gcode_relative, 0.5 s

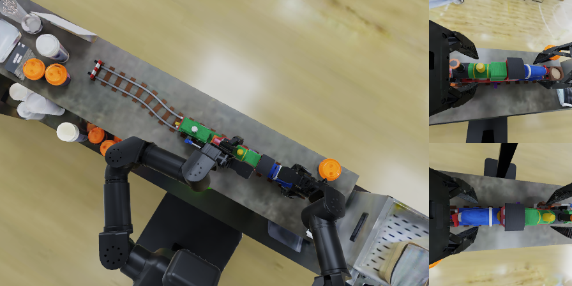R 505 -166 93, -1 26 -97, 100 8 1, 71. L 489 63 122, 26 -25 -93, -96 -6 -26, 70. Camera 389 102 1438, 6 4 -100, 52 -85 0

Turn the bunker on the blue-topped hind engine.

T1 G91 G1 X-0.3 Y0.2 Z-0.4 A-1.2 B15.3 C0.3 S69.2
